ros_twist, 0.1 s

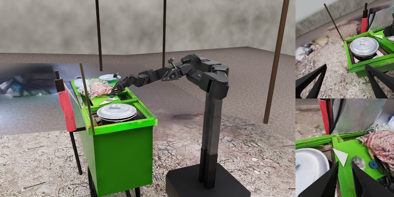R 691 -130 89, 81 -24 -54, -28 -96 1, 33. L 426 219 249, 93 0 -37, -13 -94 -31, 99. Camera 1081 1683 702, -32 -88 -34, -94 35 0

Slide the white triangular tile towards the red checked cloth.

right_twist: {linear: {x: 0.026, y: 0.001, z: -0.021}, angular: {x: 0.00, y: 0.00, z: 0.00}}
right_gripper: {position: 0.032}
left_twist: {linear: {x: 0.000, y: 0.000, z: 0.000}, angular: {x: 0.00, y: 0.00, z: 0.00}}
left_gripper: {position: 0.099}
